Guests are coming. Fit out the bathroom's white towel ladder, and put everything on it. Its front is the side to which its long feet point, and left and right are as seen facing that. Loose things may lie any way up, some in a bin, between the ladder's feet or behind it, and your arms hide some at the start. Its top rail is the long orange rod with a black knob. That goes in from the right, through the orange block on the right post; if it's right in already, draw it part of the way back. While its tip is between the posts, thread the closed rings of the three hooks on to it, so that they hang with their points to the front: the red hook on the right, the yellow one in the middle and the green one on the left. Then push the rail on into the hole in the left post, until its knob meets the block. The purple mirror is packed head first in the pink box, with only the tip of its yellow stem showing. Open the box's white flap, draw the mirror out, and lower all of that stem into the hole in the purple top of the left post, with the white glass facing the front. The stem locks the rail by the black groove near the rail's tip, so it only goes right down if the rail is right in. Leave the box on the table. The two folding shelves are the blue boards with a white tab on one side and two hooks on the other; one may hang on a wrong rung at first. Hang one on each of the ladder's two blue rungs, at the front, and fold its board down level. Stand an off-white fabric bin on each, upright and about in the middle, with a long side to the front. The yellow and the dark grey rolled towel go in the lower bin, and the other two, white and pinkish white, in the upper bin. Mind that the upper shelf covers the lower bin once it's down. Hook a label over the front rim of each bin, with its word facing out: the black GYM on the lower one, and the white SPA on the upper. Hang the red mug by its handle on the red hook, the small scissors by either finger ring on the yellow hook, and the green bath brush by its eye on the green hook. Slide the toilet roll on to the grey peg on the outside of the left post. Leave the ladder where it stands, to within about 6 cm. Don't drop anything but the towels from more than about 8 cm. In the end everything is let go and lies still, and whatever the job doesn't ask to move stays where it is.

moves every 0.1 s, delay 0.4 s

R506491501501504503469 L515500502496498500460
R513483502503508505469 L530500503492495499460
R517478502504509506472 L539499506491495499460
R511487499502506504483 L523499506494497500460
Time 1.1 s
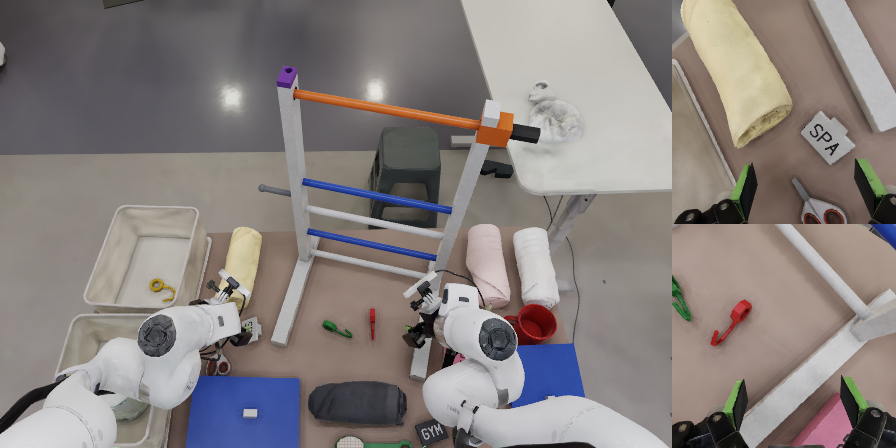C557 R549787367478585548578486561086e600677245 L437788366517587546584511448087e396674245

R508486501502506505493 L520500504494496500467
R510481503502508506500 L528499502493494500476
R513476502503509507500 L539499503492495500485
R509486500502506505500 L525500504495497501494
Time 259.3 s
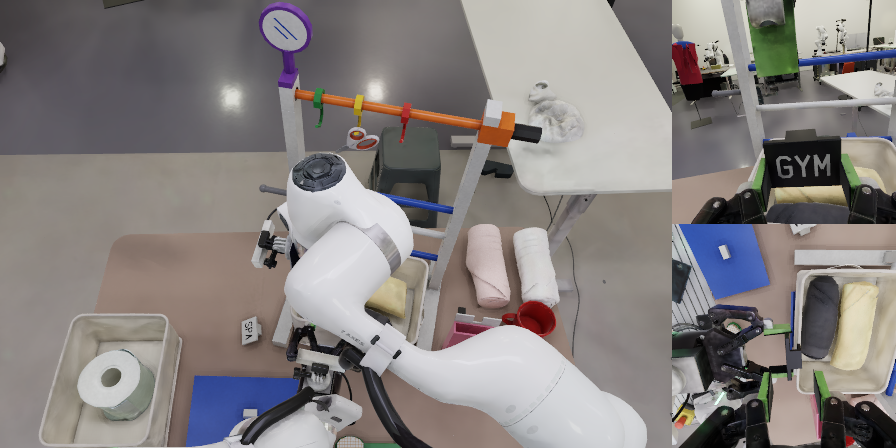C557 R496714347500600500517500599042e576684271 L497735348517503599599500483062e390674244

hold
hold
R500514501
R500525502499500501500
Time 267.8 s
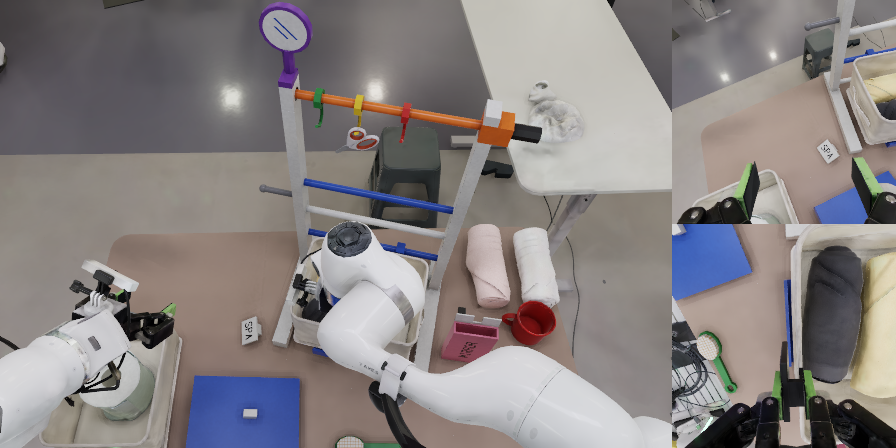C557 R506755348500600500524500597021e588679261 L419710343525563574594503465083e323722223

R500503500
R501506501
R501508501
R500507501
R500507501500500501490
R500507501
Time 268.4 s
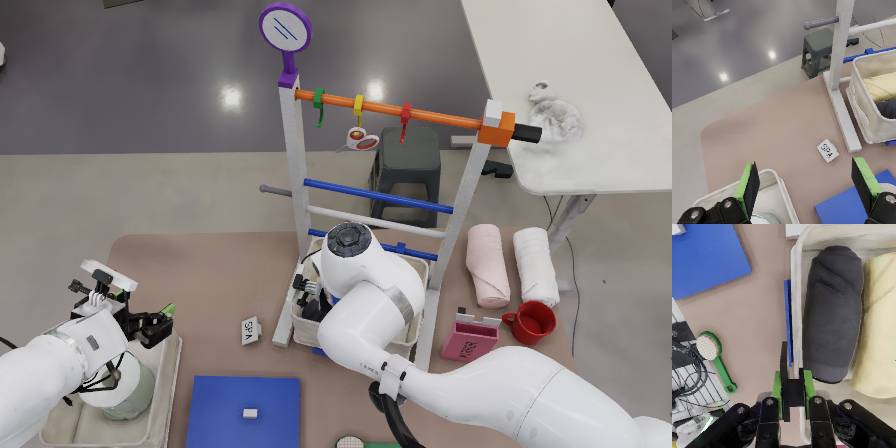C557 R506756348500600500524500597021e588679261 L419709343526563573594503465083e323722224

R500507501
R500506501
R500507501499499501490
R500508501
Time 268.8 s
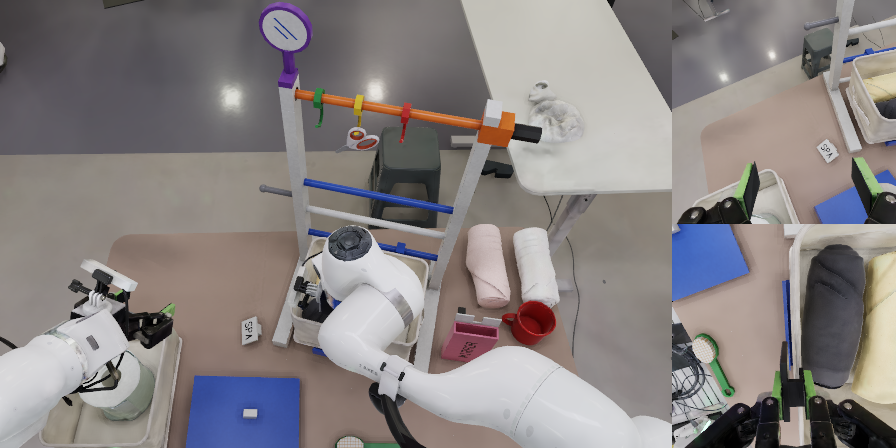C557 R506759348500600500524500597021e587679261 L419709343526563573594503465083e323723224

R500507501
R499506501
R500506501
R500506500
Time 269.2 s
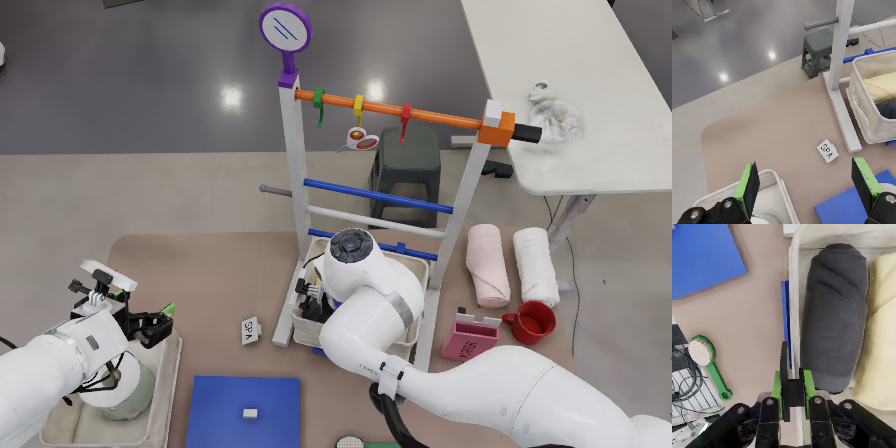C557 R506762349500600500523500597021e587679262 L419709343526563573594503465083e323723224

R500508500
R500500500
R500500500
hold
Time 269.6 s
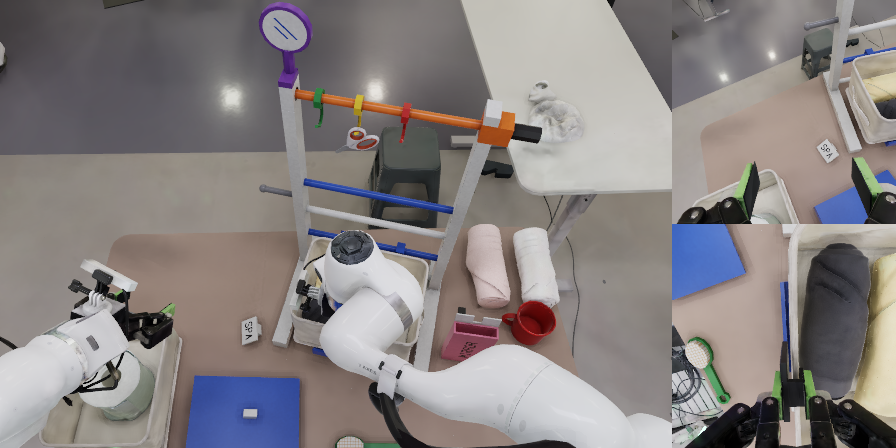C557 R506764349499600500523500597021e587679262 L419709343526563573594503465083e323723224

hold
hold
R501497501
R501494502
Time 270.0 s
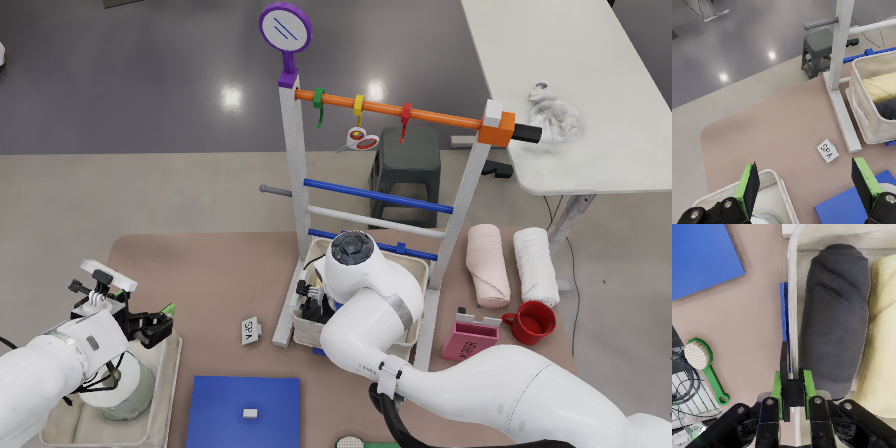C557 R506764349499600500523500597021e587679262 L419709343526563573594503465083e323723224

R501495502
R500501501
R500506500
R499508500
R499508500
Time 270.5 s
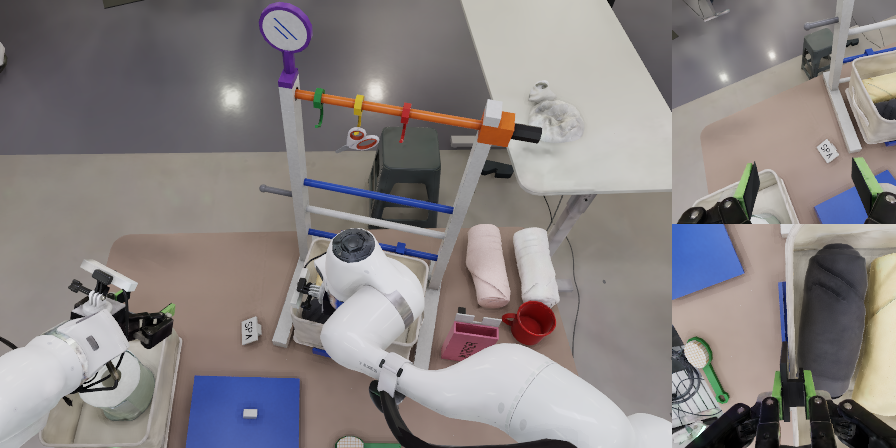C557 R506763350499600500523501597021e587679263 L419709343526563573594503465083e323723224

R499507500
R499507500
R500507500
R500505500
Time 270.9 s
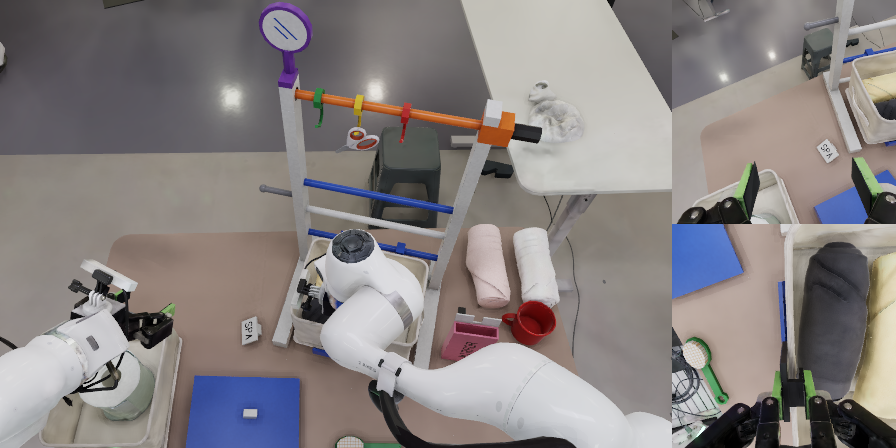C557 R506765350499600499523501597021e587679263 L419709343526563573594503465083e323723224

R499505500
R499506500
R499506499
R500500500
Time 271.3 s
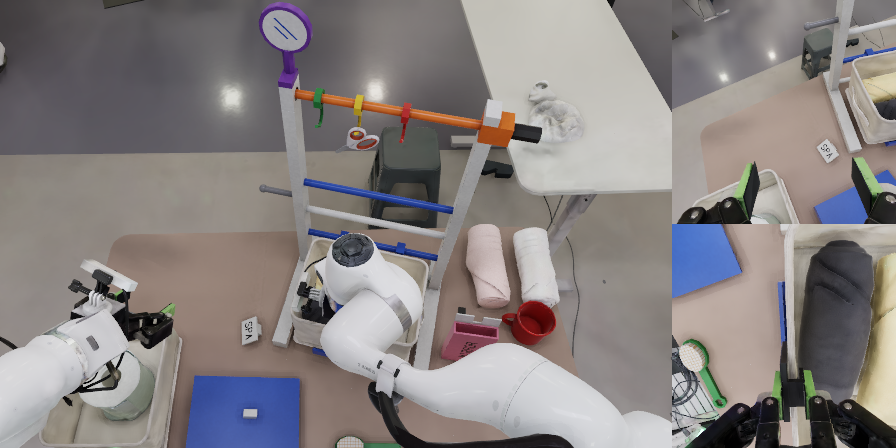C557 R506768350499600499523501597021e586679263 L419709343526563573594503465083e323723224

hold
hold
hold
R500500500500500500517 L487493500
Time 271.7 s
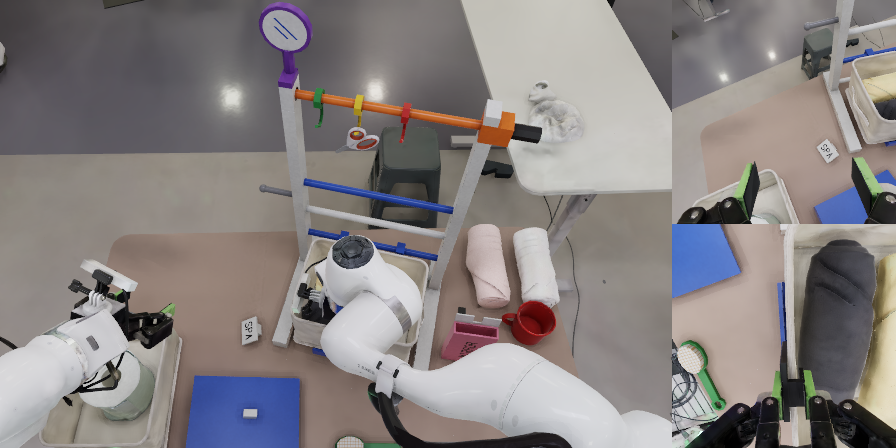C557 R506769350499600499523501597021e586679263 L419709343526563573594503465083e323723224

R500500500500500500517 L473487499498500501500
R500500500500500500517 L467485498497501502500
R500488500500500500509 L471487501497501501500e503501489
R500476500 L472489504e505499487
R501472499 L470490505
R493478496500499499504 L470491507501500500500
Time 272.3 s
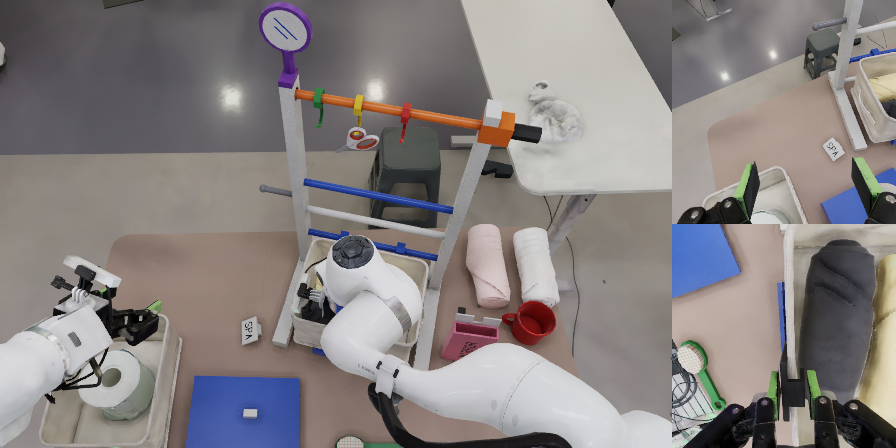C557 R506769350499600499523501597033e586679263 L412706343525564573594503465083e323725222

R484484493500498500505 L471494510502501499500
R481485492500498500505 L472495511503501499500e502505490
R478493490500498499500 L485496505e505498488
R471502487500497499500 L497499500
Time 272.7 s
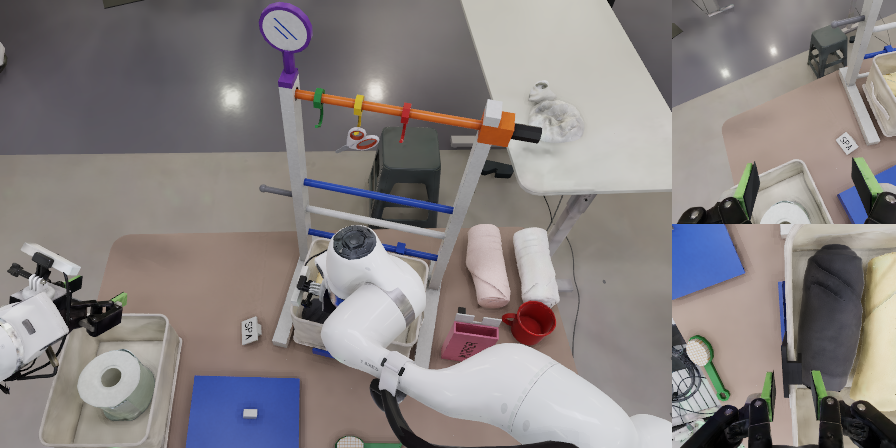C557 R506761350499600500523501597037e587679262 L400701345525564572594503465083e323726218

R467505485501496499500 L502500499
R471507487501497499500 L502499500
R473509487500497499500 Le504494495
R472512486500497499500 Le506493493
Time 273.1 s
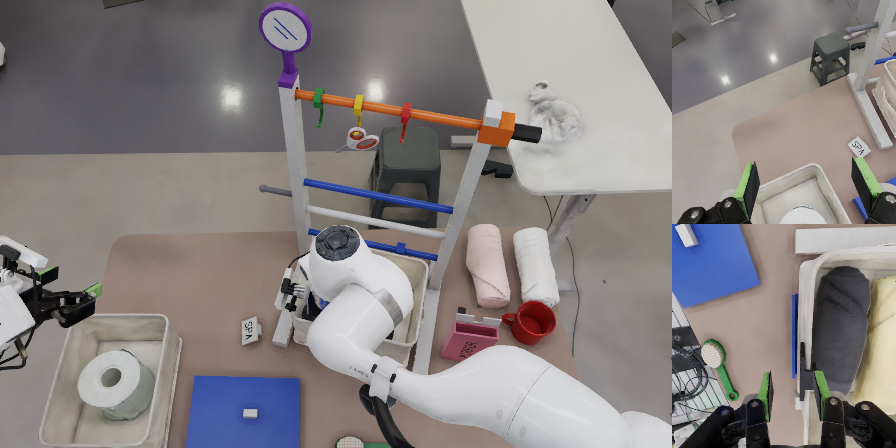C557 R498756345499600500519500598042e585680263 L391700348527562574593503464083e323729216

R472513486500497499500
R474513484500497499500
R474514484500497499500
R474514485501497499500
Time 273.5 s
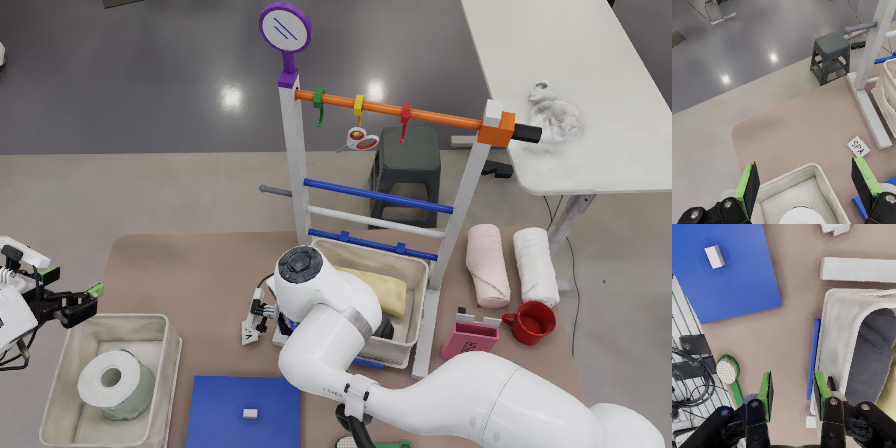C557 R485760339500600500513500599042e579681265 L391700348527562574593502464083e324728215

R474514485501497499500 Le505495494
R474514484500497499500 Le506494493
R474515484500497499500
R475515485500497500500
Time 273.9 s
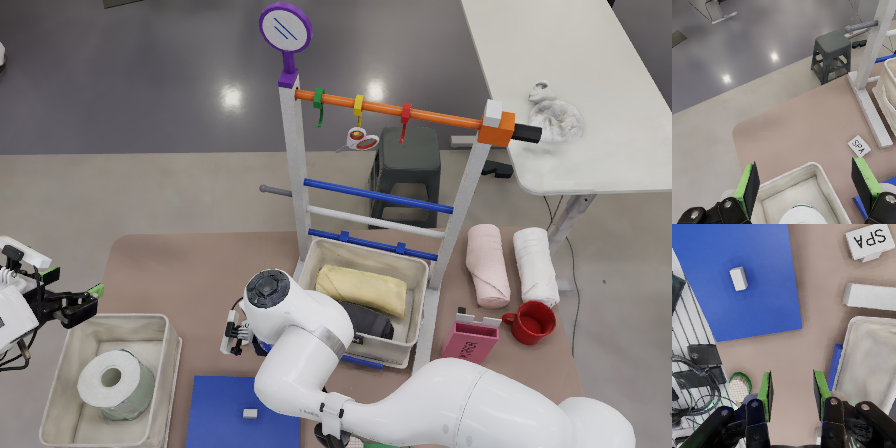C557 R474766331501600499508501600042e573684267 L391700348526562574593503464083e325726213

R477514485500497500500
R486508491
R488505494501499499500
R489505493501498500500 Le505495494
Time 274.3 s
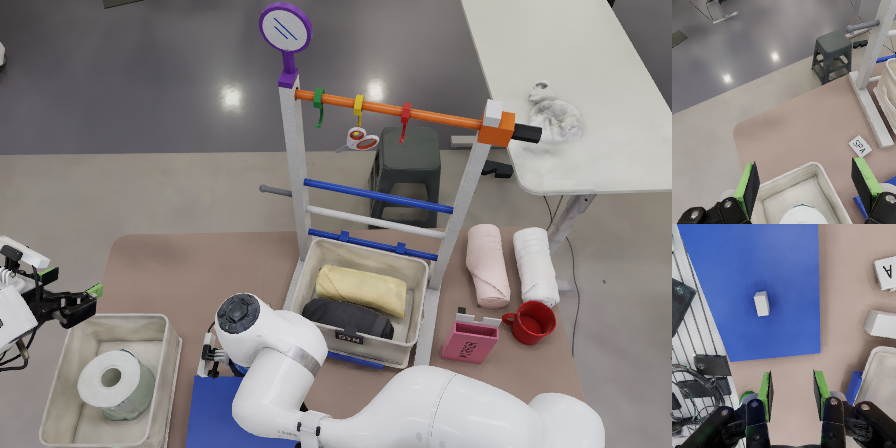C557 R464773324502600499503501600042e567687269 L391700348526562574593503465083e326725212

R487508491 Le506495494
R490506494
R493504497500499499500
R493503496
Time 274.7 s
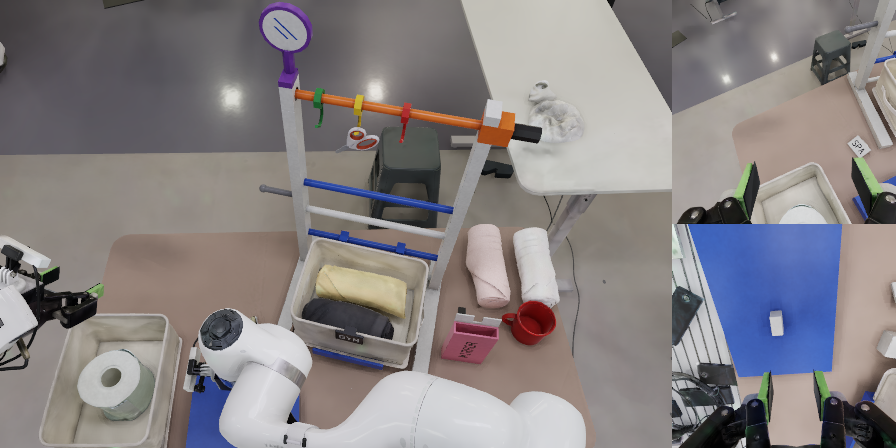C557 R458776320502600499500501600042e563689269 L391699348526562574593503464083e326725212

R494503496
R495503497
R495503497
R494503497500499500500 Le504496495
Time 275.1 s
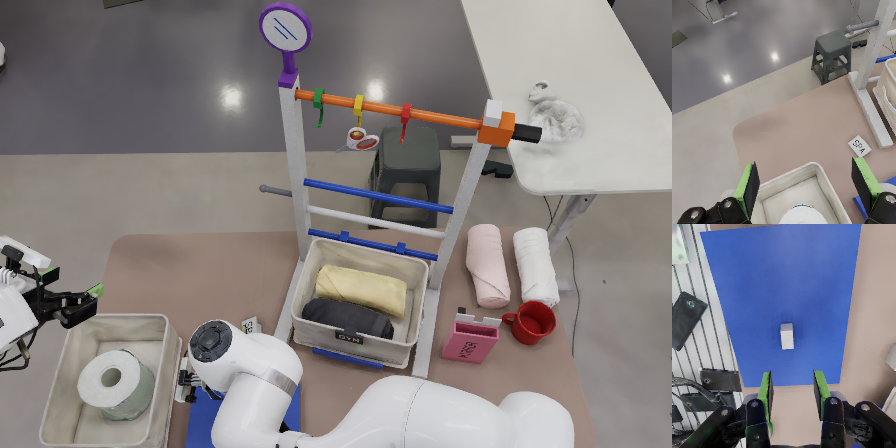C557 R454779317502600499498501600042e561690270 L391700348526562574593503464083e328724210

R496502499 Le504496495
hold
hold
hold
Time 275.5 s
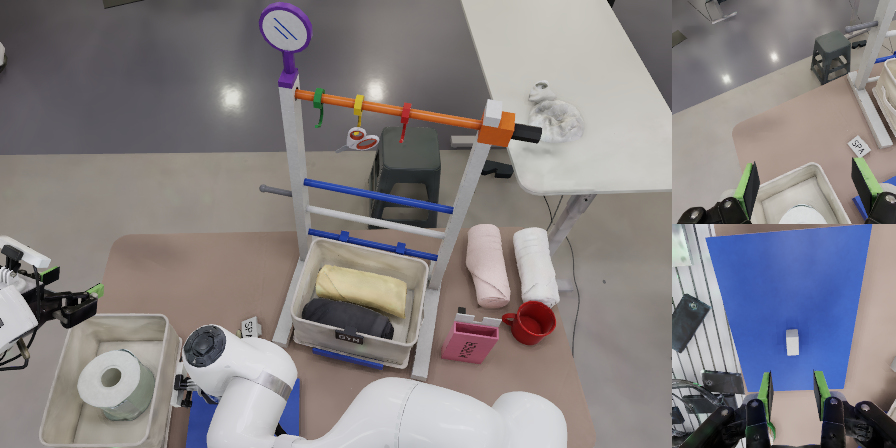C557 R452780315502600499498501600042e559691270 L391699348526562574593503464083e328724210

hold
hold
hold
hold
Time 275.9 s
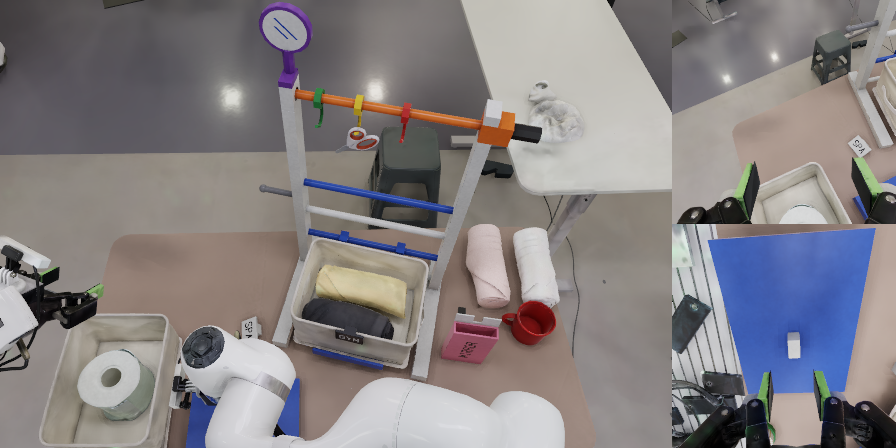C557 R451781315502600499497501600042e558692270 L391700347526562574593503464083e329723209

R499514500
R499528500
R499524500
R500517501
R501513501501501500500
R501521500
R500515500
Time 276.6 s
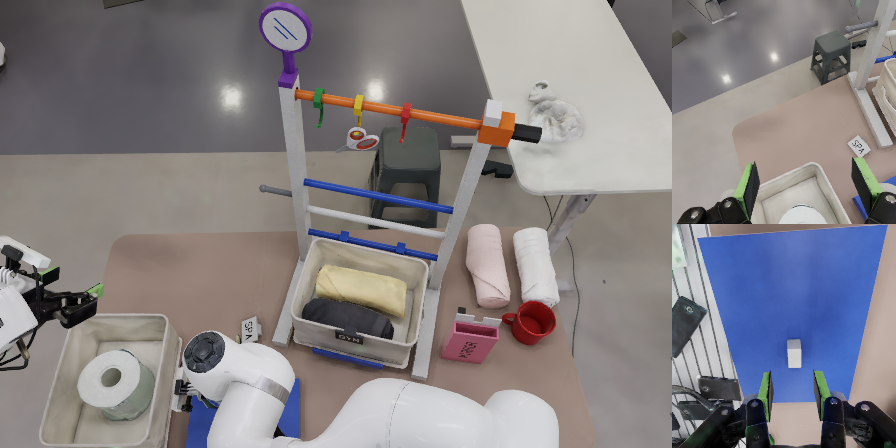C557 R451788315503600499497501600042e557693271 L391699348526562574593503464083e329723209

R501508500
R501507501
R501511500
R500510501
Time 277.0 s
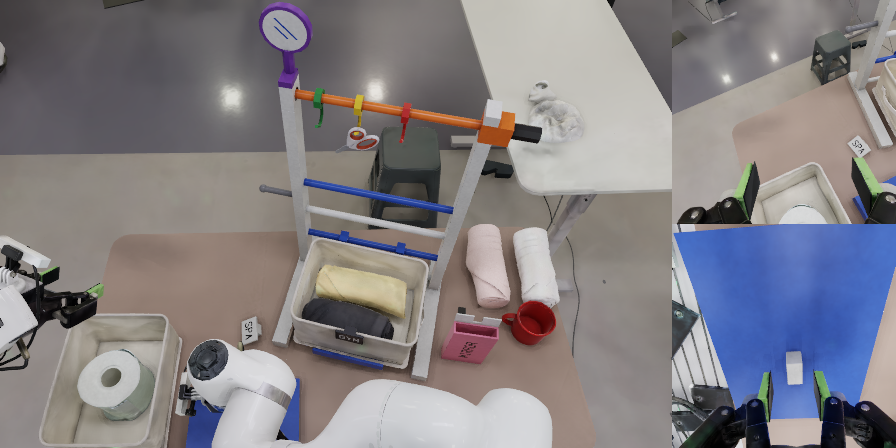C557 R451795315503600500497500600042e556694272 L391699348526562574593503464083e329723209

R500504501
R501503500
R501506500
R501508500
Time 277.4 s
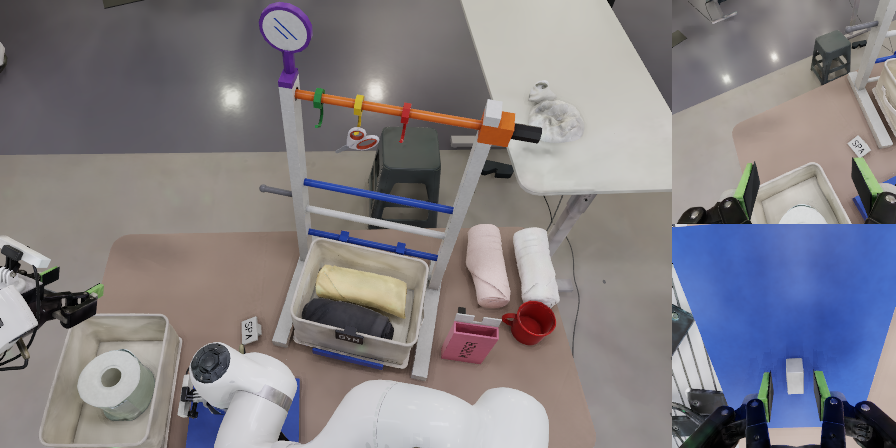C557 R451798315503600500497500600042e555695273 L391699348526562574593503464083e329723209

R500507501
R500503500
hold
R501500500501500500460
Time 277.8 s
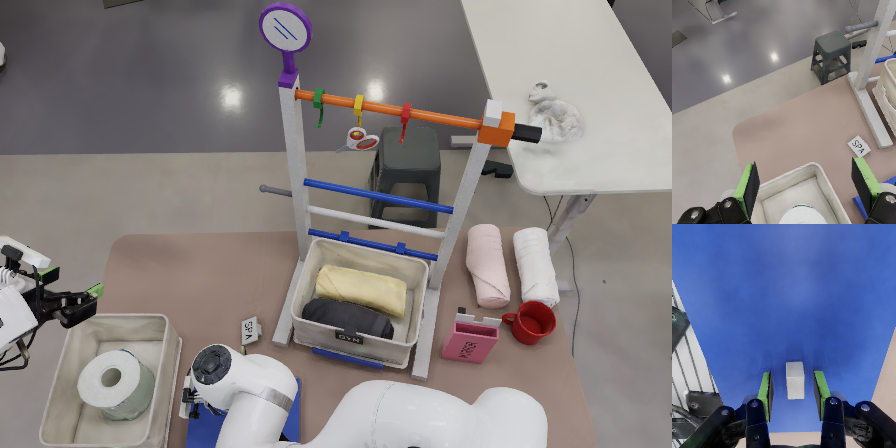C557 R451801315503600500497500600042e554695273 L391699348526562574593503464083e329723209

R501500501501500500460
R501500500500500500461
R501500500500500500472
R501500500500500500482
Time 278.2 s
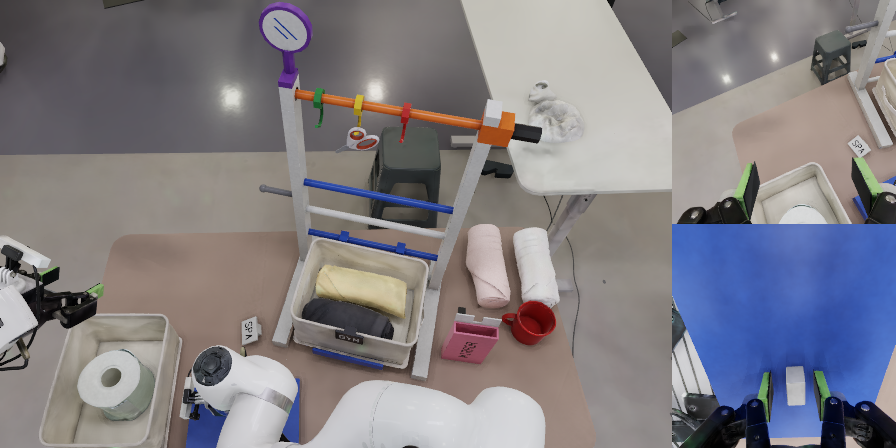C557 R451802315502600500497500600040e554696273 L391699348526562574593503464083e329723209

R501500499500500500483
R501500499500500500483
hold
R500500500
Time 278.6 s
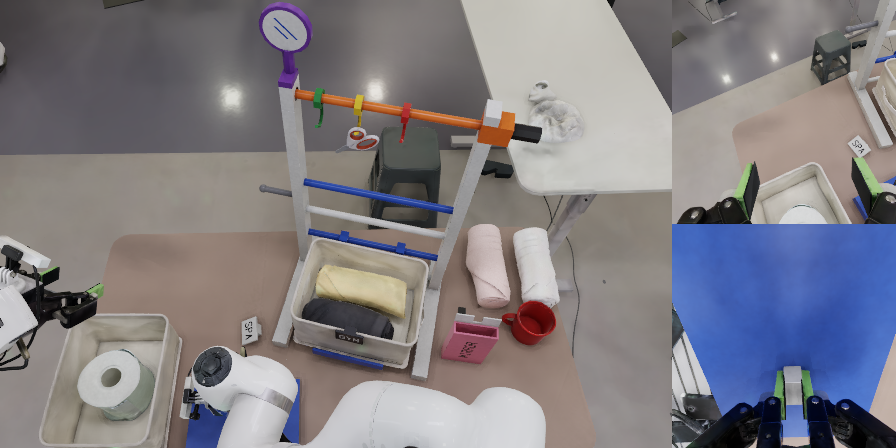C557 R451802315502600500497500600017e554696273 L391699348526562574593503464083e329723209

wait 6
R500485500 L497510495497505504481
R500470500 L495520490495511508481
R500472500 L495515492496508505484
R502474503501502501490 L497512493497507504494e497505501
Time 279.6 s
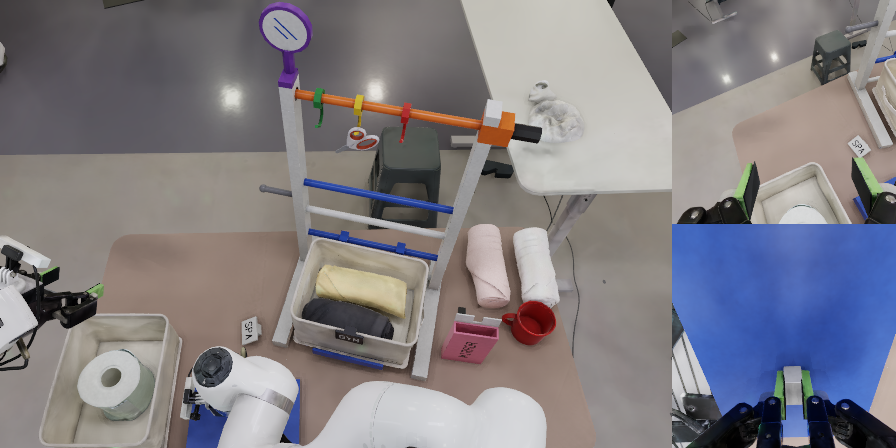C557 R451802315502600500497500600017e554695273 L391699348526562574593503464083e328723209

R502475508503505502490 L497518492495509507500e500500499
R502470509504505502490 L496518492495509506500
R504469510506506502490 L495516493496509506500
R504472514509509503490 L496518491496510506500
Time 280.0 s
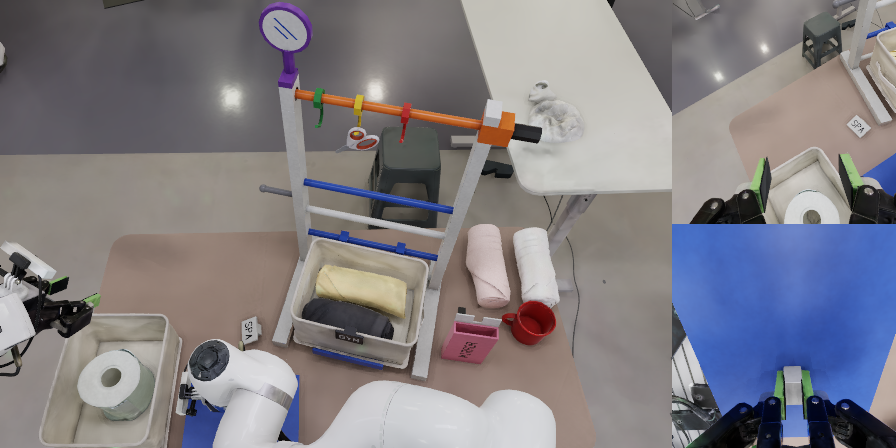C557 R451793315502600501498500600017e557693271 L390705345529568567588508454064e327726210

R505472515509509503490 L497517491496509505500e500502499
R507470512509509503490 L495517492496510505500e501501496
R506471514509510504490 L494521490495510507500
R505473514509509504490 L495518492496509506500
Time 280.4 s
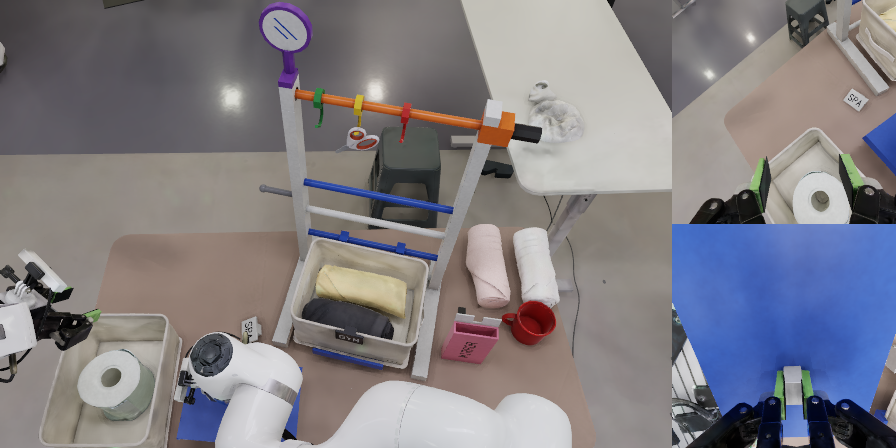C557 R452782319499600507508493599017e561690269 L388713341530575559580513442064e327726210

R507473513509509504490 L497518493496510505500
R507472515510510505490 L495522491496512506500e500502499
R506474513508508504490 L495519492496509504500e503499495
R508474513508509504490 L494519491496509504500
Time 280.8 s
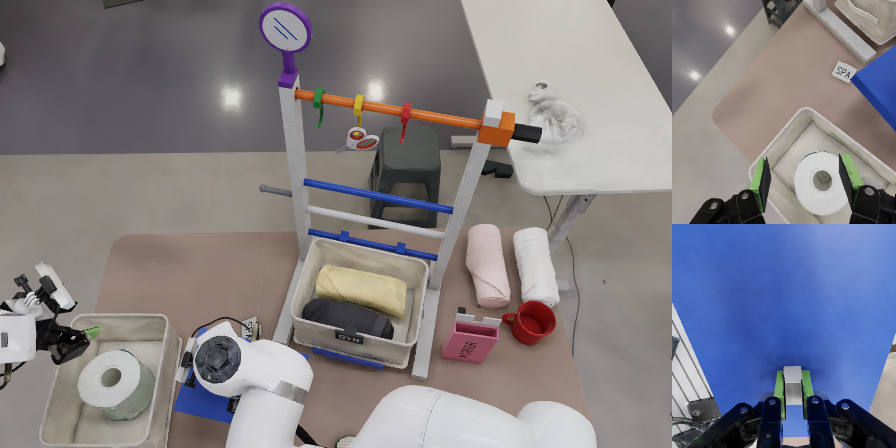C557 R455769325496598520522481596017e566686265 L386721338531581549570516430064e327727209

R509474516510512505490 L492523489496512507500
R508478513508508504490 L495518493496510504500
R510479513508508504490 L495518494497510504500e501499499
R511477518510511506490 L492523491496513506500e503496497
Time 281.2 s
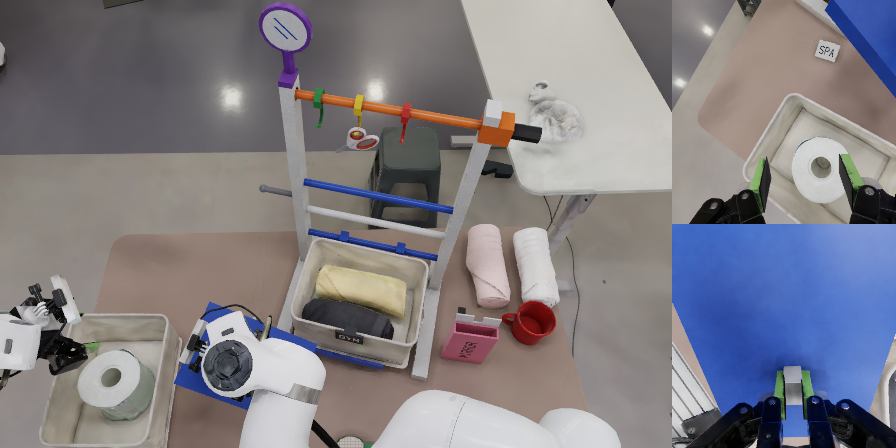C557 R457759331493594532536473589017e571683262 L385729334532586540557516419064e326728209

R509480514509508505490 L493518492496509504500
R512482512508508505490 L493517493497509503500
R513480519510511507490 L492522491496513504500
R511483516508507505490 L494519494496510503500e501498500
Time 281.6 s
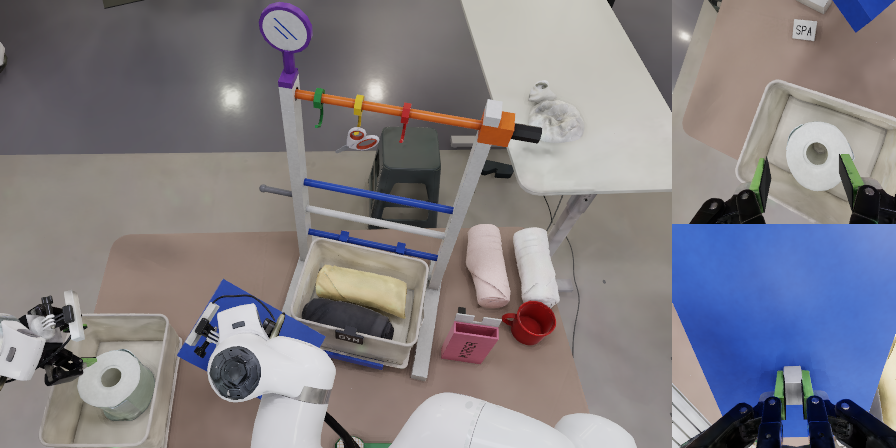C557 R461750337493589544551465579017e575681260 L382738331531590530541515410064e326729209

R513484514507507505490 L493517494497510503500e502496499
R515482519509511507490 L490521490496513505500
R513484517508508505490 L492518492496509503500
R513486514508507505490 L492518495497510502500
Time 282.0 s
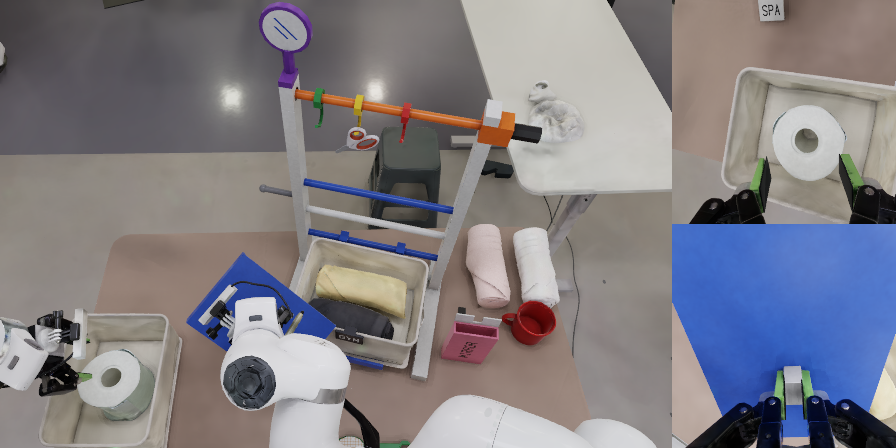C557 R466742344492583556564461566017e580680258 L380747327530593519525512404064e327729209

R515484518510510507490 L490521492496514504500e499498504
R514485516509507505490 L492517494496509502500e502495501
R515486515508507505490 L491516495497509502500
R517484518510510508490 L489520491496514504500
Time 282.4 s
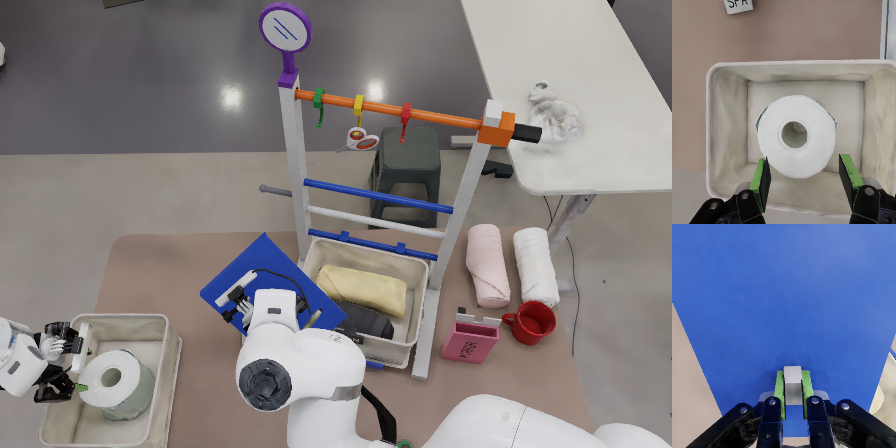C557 R472737350494576564575461554017e584679257 L377754324528595510510508401064e327728209

R515485516508508505490 L491518493496510503500
R515488515508507505490 L497506500499503501500
R518486519510510508490 Le502496499
R517488517509507505490 Le503495497
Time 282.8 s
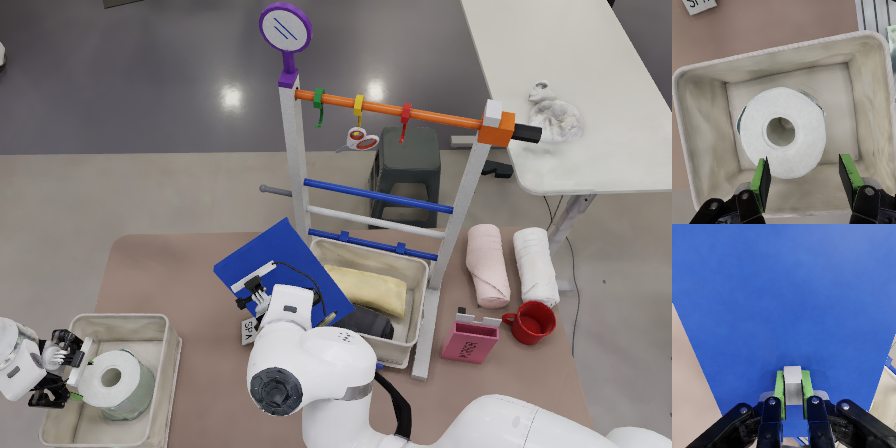C557 R478731357497568574585463538017e587678256 L373762320525597500492502400064e327727209

R516490515508506505490
R519488518510509507490
R518490517509507505490
R518492516509507505490
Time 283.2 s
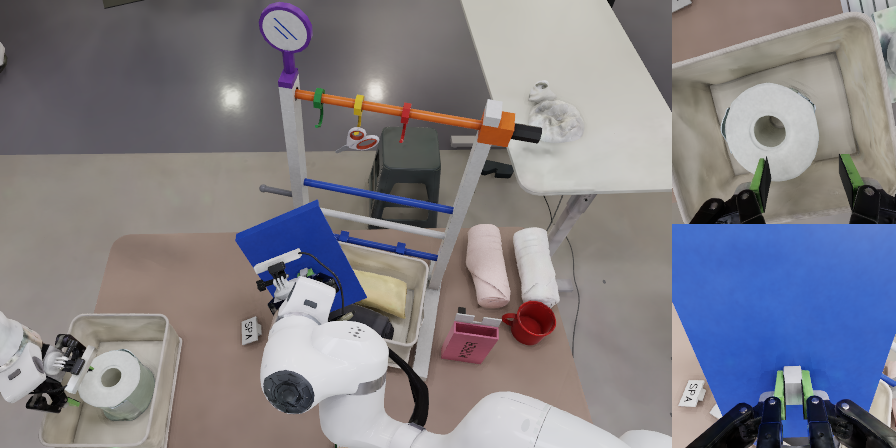C557 R485727364501559581591467523017e589678255 L372765320524597497486500401064e326728210

R521490519511509508490
R519491518509507505490
R518492516508505505490
R521490517511508507490
